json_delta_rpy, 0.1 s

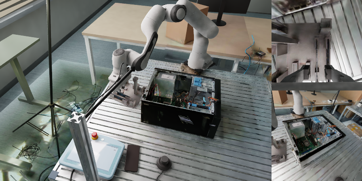R 709 -42 78, 0 0 -100, 93 37 0, 31. Camera 1258 901 988, -44 -62 -65, -82 58 0

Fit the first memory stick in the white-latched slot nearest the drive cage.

{"arm": {"position": {"x": 1.0, "y": -0.2, "z": -6.8}, "grip": 0.43}}
